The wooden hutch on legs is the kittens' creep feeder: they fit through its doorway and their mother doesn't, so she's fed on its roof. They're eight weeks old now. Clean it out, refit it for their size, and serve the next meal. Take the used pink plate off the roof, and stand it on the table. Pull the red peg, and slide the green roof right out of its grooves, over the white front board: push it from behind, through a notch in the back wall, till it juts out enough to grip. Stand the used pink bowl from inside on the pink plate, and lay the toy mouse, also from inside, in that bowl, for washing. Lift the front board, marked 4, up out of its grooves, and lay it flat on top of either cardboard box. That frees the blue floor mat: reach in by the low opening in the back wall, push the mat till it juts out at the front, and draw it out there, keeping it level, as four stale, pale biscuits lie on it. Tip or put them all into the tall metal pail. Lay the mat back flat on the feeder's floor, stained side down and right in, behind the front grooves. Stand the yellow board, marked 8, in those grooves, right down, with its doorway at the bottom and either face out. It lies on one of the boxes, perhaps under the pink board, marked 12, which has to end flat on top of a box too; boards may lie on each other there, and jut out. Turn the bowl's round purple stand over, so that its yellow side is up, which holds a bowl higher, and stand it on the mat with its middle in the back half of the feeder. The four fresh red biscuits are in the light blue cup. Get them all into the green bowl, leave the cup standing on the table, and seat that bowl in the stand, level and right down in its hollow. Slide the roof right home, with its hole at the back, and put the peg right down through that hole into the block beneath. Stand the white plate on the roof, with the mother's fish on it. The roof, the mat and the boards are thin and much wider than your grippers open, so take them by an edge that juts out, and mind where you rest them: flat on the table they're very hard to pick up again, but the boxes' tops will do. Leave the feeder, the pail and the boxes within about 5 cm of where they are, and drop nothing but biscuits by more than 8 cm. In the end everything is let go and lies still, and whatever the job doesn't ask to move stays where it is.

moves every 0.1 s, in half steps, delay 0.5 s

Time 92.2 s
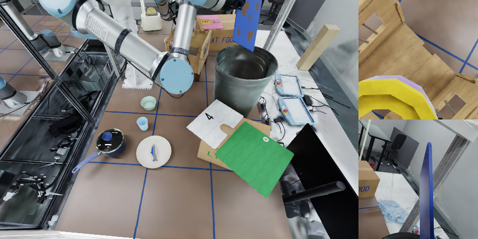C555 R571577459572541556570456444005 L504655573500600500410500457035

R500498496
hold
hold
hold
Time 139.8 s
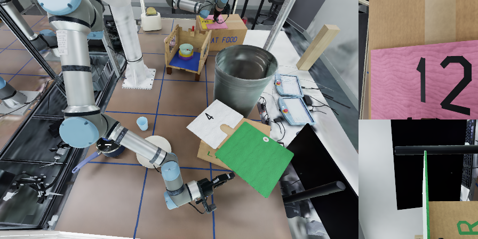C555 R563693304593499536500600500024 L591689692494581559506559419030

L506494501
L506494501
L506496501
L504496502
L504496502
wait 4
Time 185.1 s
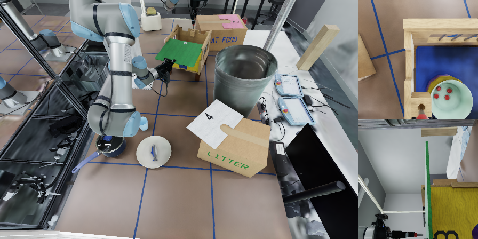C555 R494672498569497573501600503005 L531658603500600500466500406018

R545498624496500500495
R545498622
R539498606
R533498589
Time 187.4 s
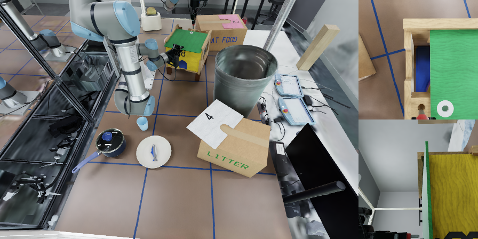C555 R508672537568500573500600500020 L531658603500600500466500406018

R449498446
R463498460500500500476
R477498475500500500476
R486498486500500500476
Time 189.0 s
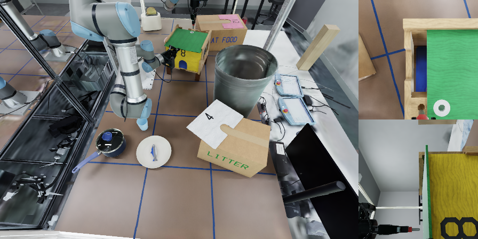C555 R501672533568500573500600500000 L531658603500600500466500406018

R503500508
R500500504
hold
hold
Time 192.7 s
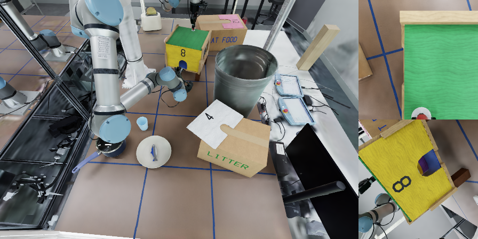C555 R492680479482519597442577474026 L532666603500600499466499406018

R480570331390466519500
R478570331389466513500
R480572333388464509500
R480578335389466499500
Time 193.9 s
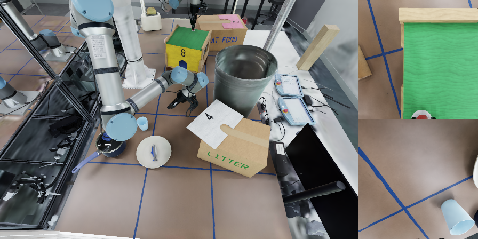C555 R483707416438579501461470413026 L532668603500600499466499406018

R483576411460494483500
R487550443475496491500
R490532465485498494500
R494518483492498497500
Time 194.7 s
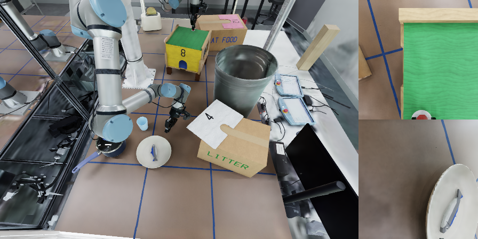C555 R479731385460573445460432439026 L532668603500600499466499406018

hold
hold
R493512491 L500502502498500500518
R488522483 L500500502498500500518
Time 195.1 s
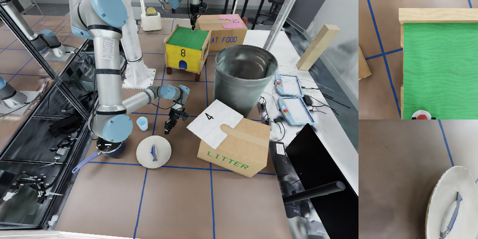C555 R478733383461572443459431441026 L532668603500600499466499406018

R478540468 L500500502498500500518
R471554457 L500502502500500500518
R468558455 L502484500500500500511
R469556457 L502466500
R476540469500502502474 L502436500
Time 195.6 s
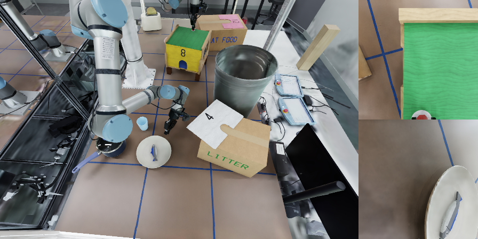C555 R478733383461572442460430441026 L532668603500600499466499406018

R483526480500502502474 L502410500
R491516489500502502474 L509416521
R495508495 L515428542
R498504496500500500488 L530446583
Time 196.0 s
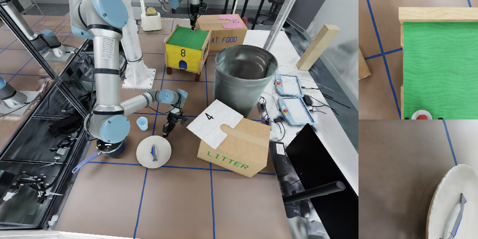C555 R475739378461572442460430440026 L532668603500600499466498406036

R498502498 L542460616
L549468637
L552474649
L546478629
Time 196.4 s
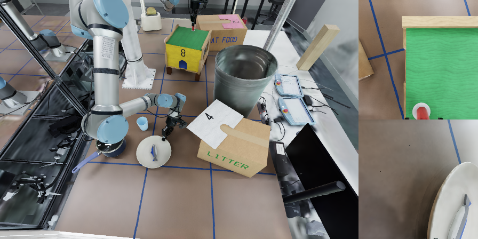C555 R473743375461572442460430441009 L532660604499600499466499406036

L537484608
L525488574
L516492546
L509494525
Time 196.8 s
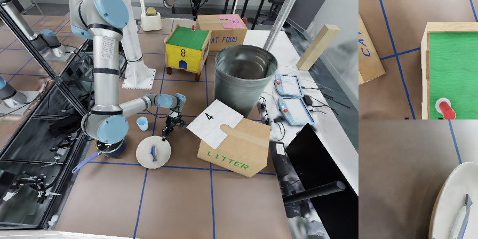C555 R473743375461572442460430441005 L536655615500600499466499406036

L506496513
L503498508
L503498506
L502498504
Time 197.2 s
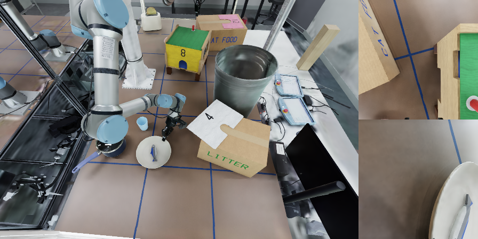C555 R473743375461572442460430441005 L541653629500600499466499406036

hold
hold
hold
R500486500
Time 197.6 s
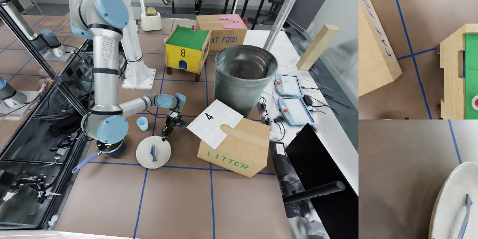C555 R473743375461572442460430441005 L542652631500600499466498406036

R500470500
R498440502
R498416504502498500496
R493390523502482500496
R489372542502468500496
R489360576500450500496
R488356604500438500496
R494360632500430500496
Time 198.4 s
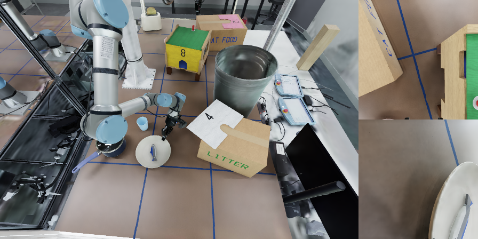C555 R472740375461572442460430441005 L542652631500600499466499406036

R498366649500426500496
R504376665500422500496
R507382672500420500496
R507390678500416500496
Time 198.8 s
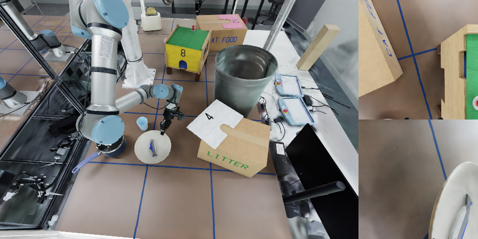C555 R471726380468572439467431436005 L542652631500600498466498406036

R508394682502414500496
R510398686502412500496
R510400688502410500496
R513402690502406500496
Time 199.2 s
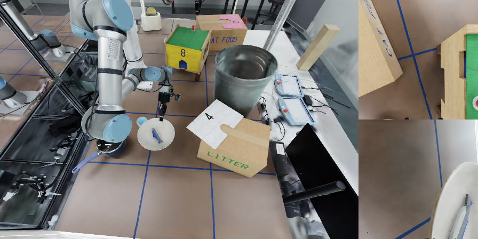C555 R471710397487572431487430429005 L542652631500600498466498406036

R513404690500404500496
R517404689500400500496
R519404691500396500496
R523402691500394500496
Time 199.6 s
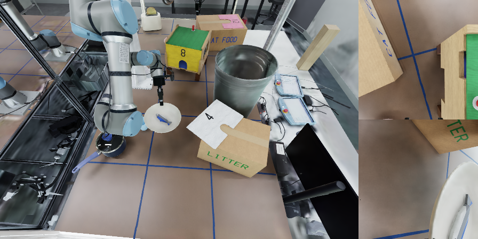C555 R472697419512572431513430429005 L542652631500600498466498406036

R527402690500392500496
R533400687500390500496
R536400685500388500496
R539404677500394500496
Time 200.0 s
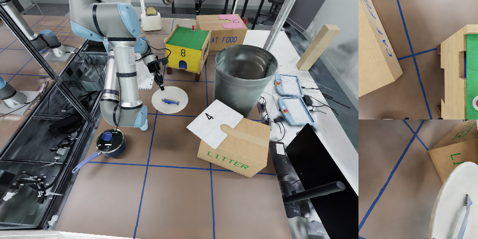C555 R474686441538572442539431440005 L542652631500600498466498406036

R542408666502398498496
R545416654502406498496
R546420646502410498496
R551424641502412496496
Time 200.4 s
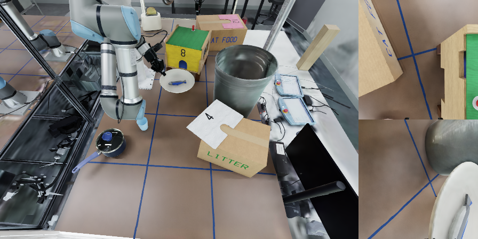C555 R477674464559572464562431463005 L542652631500600498466498406036

R553428643500412496496
R559432654500408498496
R564434666500402498496
R572440679502400498496
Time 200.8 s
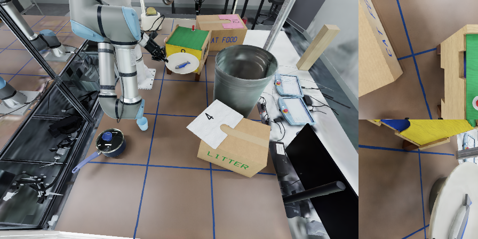C555 R481664485568573493573432492005 L542652631500600498466498406036

R575448688502398496496
R579466692503398496496
R582482694502400496496
R576510676502414496496
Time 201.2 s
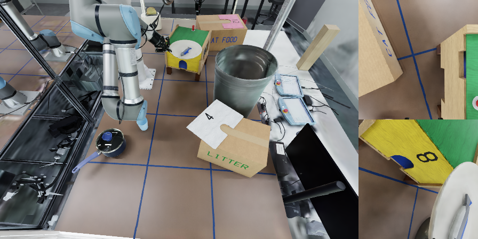C555 R488656502566573517571432518005 L542652631500600498466498406036

R567532657502430498496
R550544617502452498496
R534550583502470498496
R520538550502484500496
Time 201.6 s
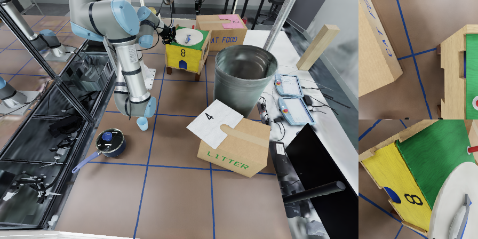C555 R496651524553573543558432545004 L542652631500600498466498406036

R511526527500492500496
R506514513
R503506508
R502500504
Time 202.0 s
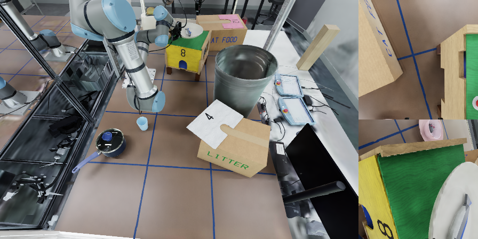C555 R504654543539572557541431560004 L542652631500600498466498406036

hold
hold
hold
hold
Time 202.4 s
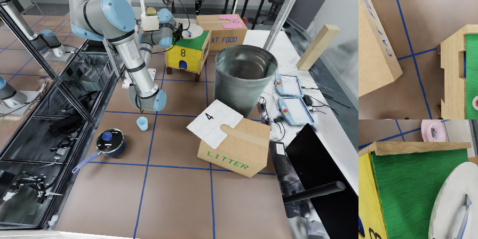C555 R505658548536572559538431562004 L542652631500600498466498406036

R502512500
R502528500
R500540500
R500550500
R498546500
R498540500
R498528500
R498518500
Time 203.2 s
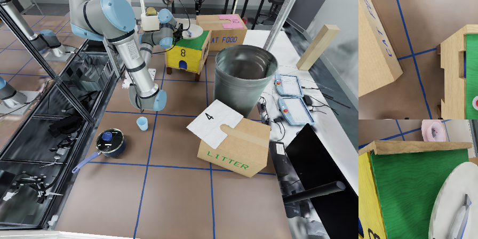C555 R506659548536572559538431562004 L542652631500600498466498406036

R500512500500500500519
R500506500500500500519
R500504500500500500519
R500502500500500500519
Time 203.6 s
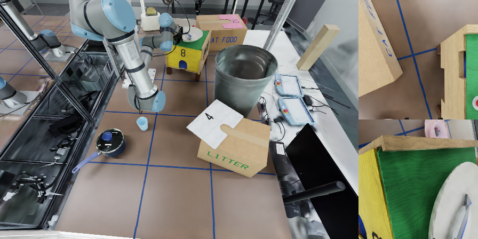C555 R506664548535572559538431562004 L542652631500600498466498406036

R493490489500500500509
R487478477
R475452457
R463428440
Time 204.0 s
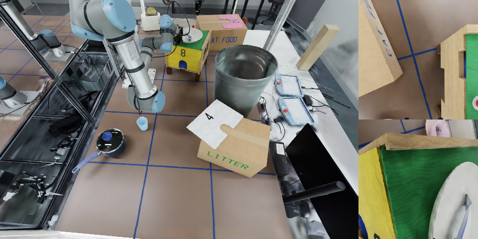C555 R506666548535572559537431562010 L542652631500600498466498406036

R453406423
R447392412
R452400419
R457414429
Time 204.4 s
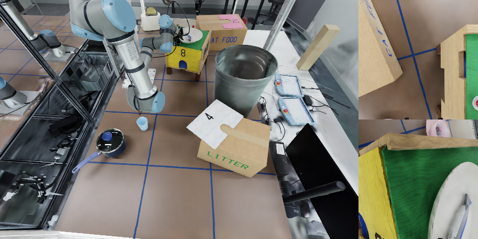C555 R505665547535572559537431562023 L542652631500600498466498406036

R470440449
R482462468
R490478481
R495488491
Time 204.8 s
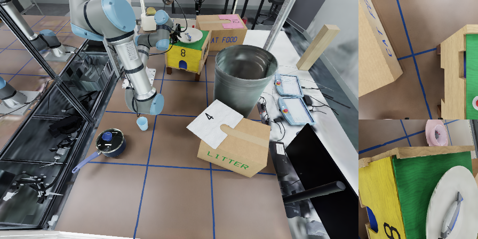C555 R501657541535572559537431562023 L542652631500600498466498406036

R497494494
R498496496
R498496498
R498496498
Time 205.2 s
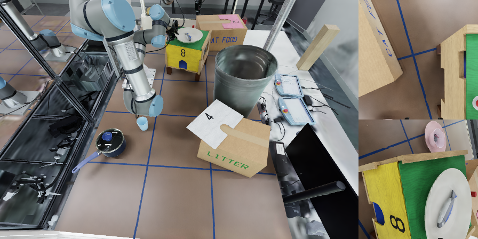C555 R496647533536572559537431562023 L542652631500600498466498406036

R498496498
hold
hold
hold
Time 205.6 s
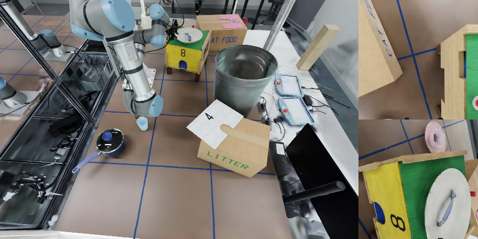C555 R496647532536572559537431562023 L542652631500600498466498406036

hold
hold
hold
hold
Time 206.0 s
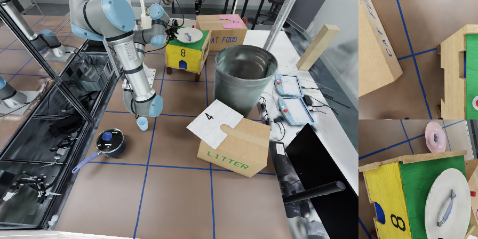C555 R496647532535572559537431562023 L542652631500600498466498406036

hold
hold
hold
hold
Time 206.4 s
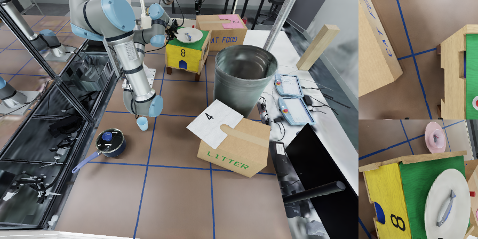C555 R496646532535572559537431562023 L542652631500600498466498406036

hold
hold
hold
